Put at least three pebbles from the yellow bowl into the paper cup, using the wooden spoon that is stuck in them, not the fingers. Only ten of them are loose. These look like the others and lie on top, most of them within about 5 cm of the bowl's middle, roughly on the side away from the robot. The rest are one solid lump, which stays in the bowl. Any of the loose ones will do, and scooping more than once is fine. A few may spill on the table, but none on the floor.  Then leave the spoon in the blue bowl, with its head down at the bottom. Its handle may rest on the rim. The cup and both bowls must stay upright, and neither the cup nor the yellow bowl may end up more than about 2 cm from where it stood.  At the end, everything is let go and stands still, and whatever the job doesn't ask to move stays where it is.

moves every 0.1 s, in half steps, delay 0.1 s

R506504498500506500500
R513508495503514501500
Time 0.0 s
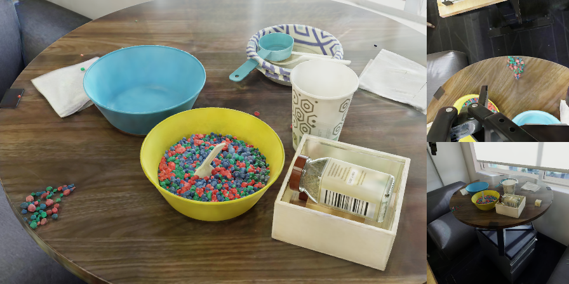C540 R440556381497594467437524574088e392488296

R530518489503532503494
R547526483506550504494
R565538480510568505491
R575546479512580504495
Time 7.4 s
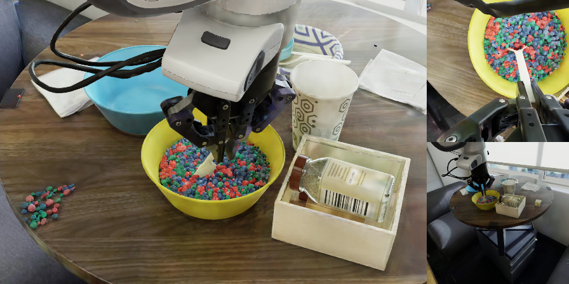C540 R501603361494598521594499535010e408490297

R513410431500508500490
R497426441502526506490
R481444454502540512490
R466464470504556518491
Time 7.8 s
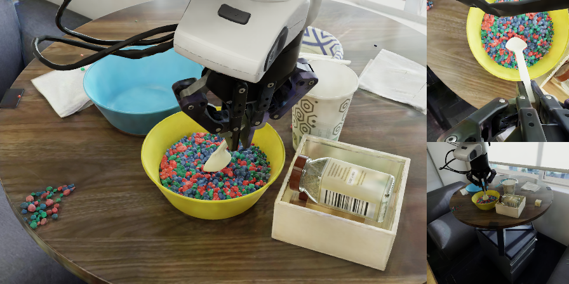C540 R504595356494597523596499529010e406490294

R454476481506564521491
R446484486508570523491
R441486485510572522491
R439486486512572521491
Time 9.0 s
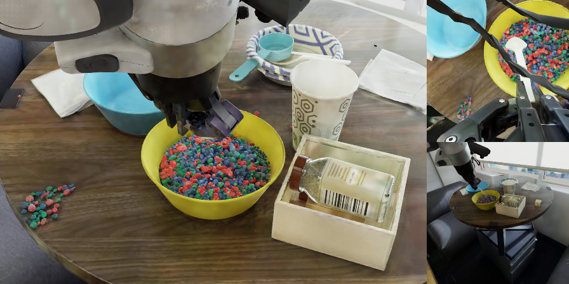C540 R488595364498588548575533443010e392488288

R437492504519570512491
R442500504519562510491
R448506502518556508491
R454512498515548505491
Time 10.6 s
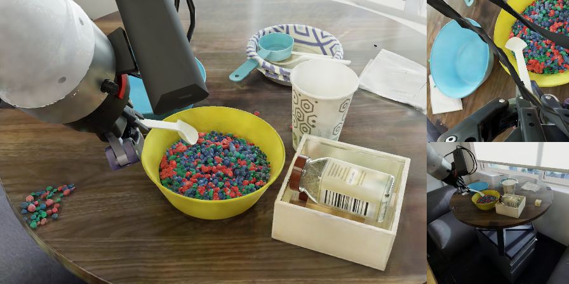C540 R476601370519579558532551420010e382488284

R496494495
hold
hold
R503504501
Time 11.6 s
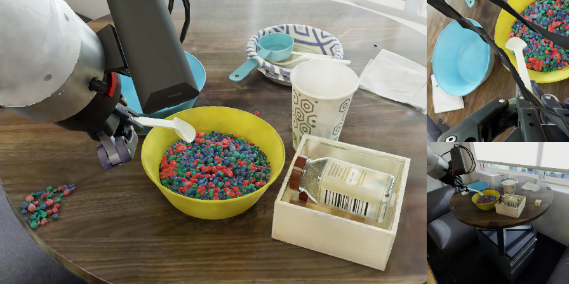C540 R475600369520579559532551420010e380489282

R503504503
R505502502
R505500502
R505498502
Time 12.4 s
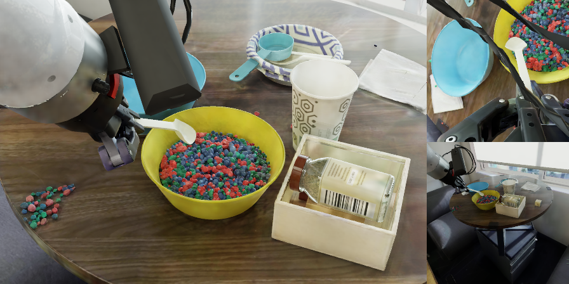C540 R475600369520579558531551420010e380489282

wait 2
R497504499
R496508500
R489516500
R485522499498502501491
R485526499
R486528497
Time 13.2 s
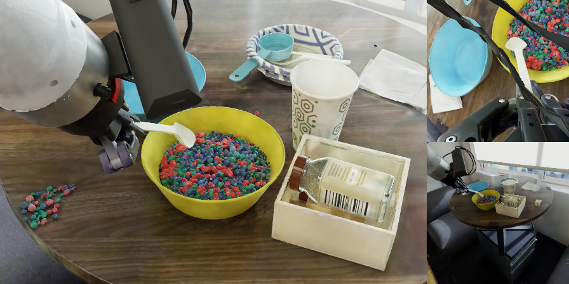C540 R475602369519579558530551420010e381489283

R501522491497498499491
R514518486499494498491
R530512483499490498491
R542508480499488498491
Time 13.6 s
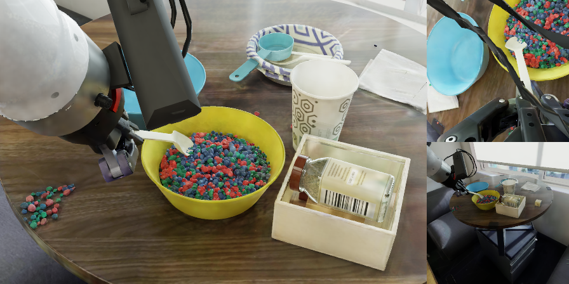C540 R475605369518580557531551419010e383488284

R545508483500486500491
R546510485500484500491
R545510488501484502491
R545510488501484502491
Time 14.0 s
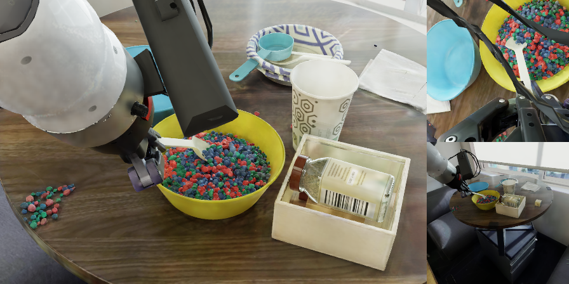C540 R482605366517580558535550421010e387488286

R543510489501482502491
R543510489501480502491
R542510487501474502490
R544512486503468501491
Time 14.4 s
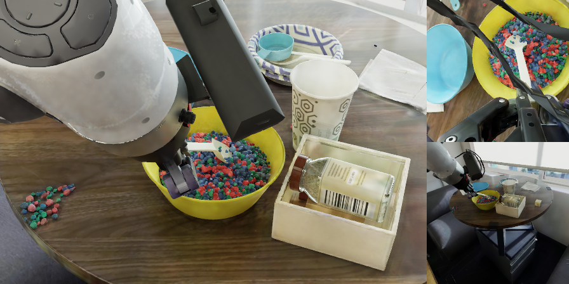C540 R488605364512580558540550423010e393488288

R544512486503462501491
R546512485501458502490
R547510489500456500490
R548512491500456500490
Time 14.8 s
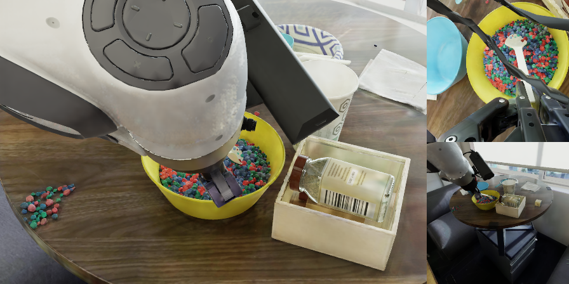C540 R495605361502580560552550431010e400489291

R548512497501456502491
R547512500501456502491
R548512502501456502490
R548512504501456502491
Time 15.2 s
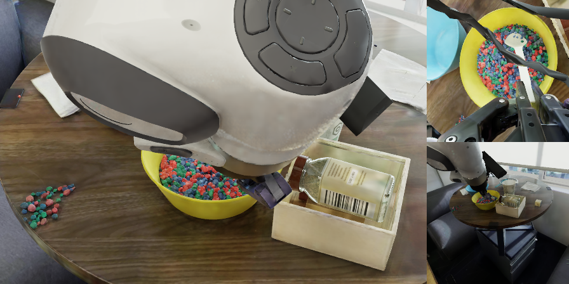C540 R502606359491580559565550443010e410491294

R539512507501464502490
R531512508501472502491
R521512509501478502491
R512512510501482502491
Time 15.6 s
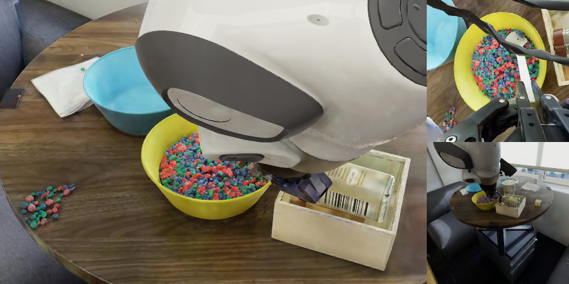C540 R508606360482580557573550453010e419494297

R508510510501486502491
R508510510501488502491
R507510512500488500491
R509512514500488500491
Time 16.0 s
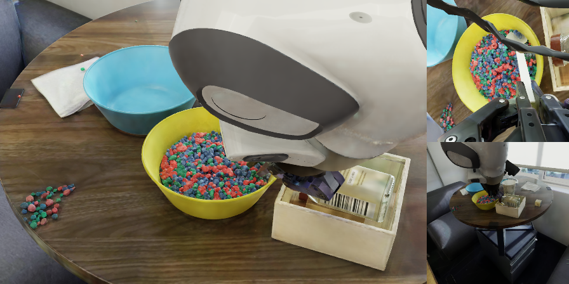C540 R510606360479580556575550457010e422495299

R507512512500488500491
R507512512502490499491
R501510508504492494491
R495508504507494489491
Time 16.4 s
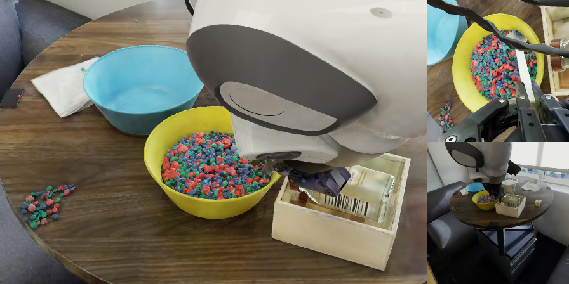C540 R511606361477580555577550460010e424496299

R490506502511494483491
R485504499515496477491
R478500498517500472491
R473494495518502468491
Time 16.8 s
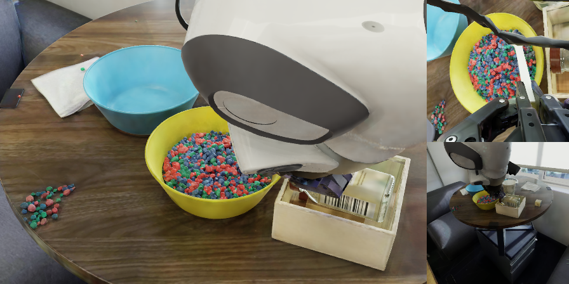C540 R511608361479579558581547465010e423496299

R470490494517504466491
R468484495519504465491
R466482494519502465491
R463482492519502465491
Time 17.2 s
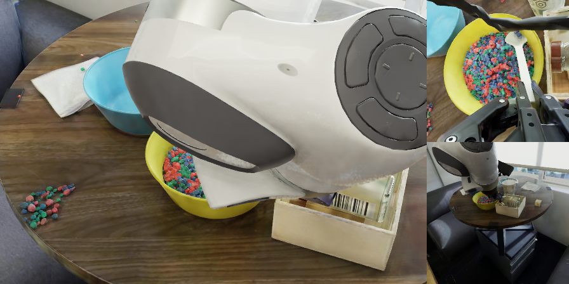C540 R510608359491577564587538467010e418493297

R459484492517502466491
R457486493517502466491
R452486498516500468491
R449484502515500471491
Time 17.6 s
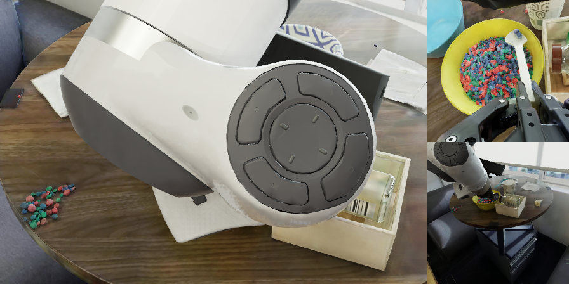C540 R508608358503571570591527469010e413491294

R445480512512500474491
R441476520509502479491
R447476519505502485491
R449476519504502488491
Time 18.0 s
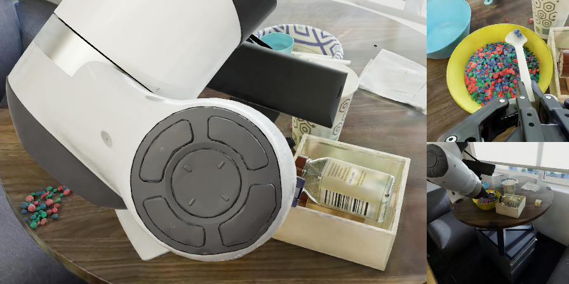C540 R504607360509567574594519471010e408490293

R454478515504502488491
R458482513505502490491
R459484511503502490491
R463486509502500493491
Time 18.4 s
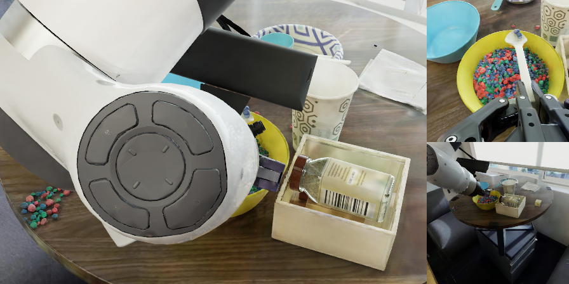C540 R500605362512565575594516471010e403489291

R465486509502502493491
R466486511504502492491
R466486511504502492491
R468490505502502493491
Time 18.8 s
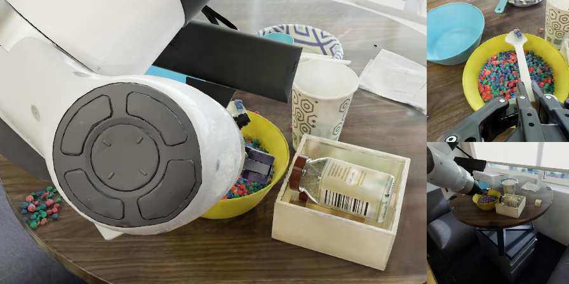C540 R498604364513564576595515471010e401489291

R473490501502502493491
R477492500
R478492499
R478492499
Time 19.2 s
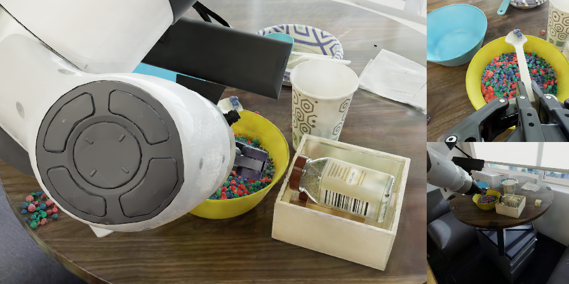C540 R497603364514564576595514471010e400489290

R481492501
R481492501
R487494499
R493496498
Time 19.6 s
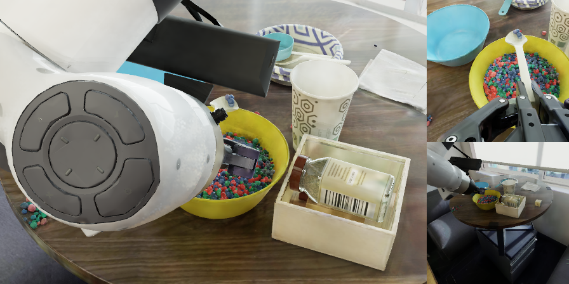C540 R495603365515563576595513471010e398488289

hold
hold
R504502500
R504504500
